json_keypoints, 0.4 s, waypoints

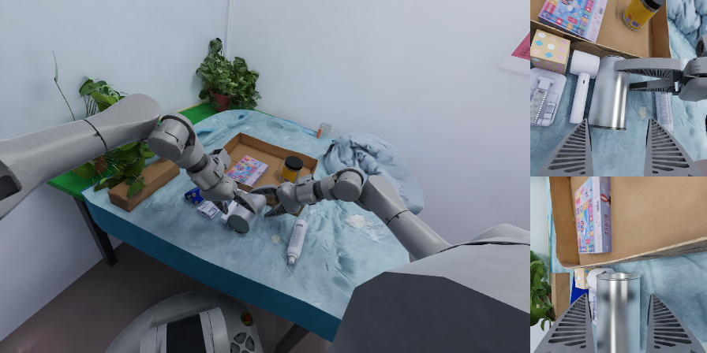R 379 -293 65, 53 45 -71, -51 -50 -70, 99. L 325 -194 104, 0 -56 -83, -54 -70 47, 97. Base. Head -24 41. Camera -109 0 632, 68 -40 -61, -35 -91 20
{"right": {"points": [315.1, -347.2, 150.7, 409.6, -263.2, 106.6, 348.6, -322.5, 23.4]}, "left": {"points": [325.1, -127.1, 203.6, 293.6, -234.8, 131.4, 356.6, -153.2, 76.6]}, "base": [0.0, 0.0, 0.000], "head": [-0.420, 0.717]}

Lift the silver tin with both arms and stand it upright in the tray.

{"right": {"points": [332.8, -337.5, 134.0, 427.8, -254.0, 90.0, 367.2, -313.3, 6.9]}, "left": {"points": [325.0, -127.1, 203.4, 293.7, -234.6, 131.0, 356.4, -153.3, 76.5]}, "base": [-0.1, 0.0, 0.000]}
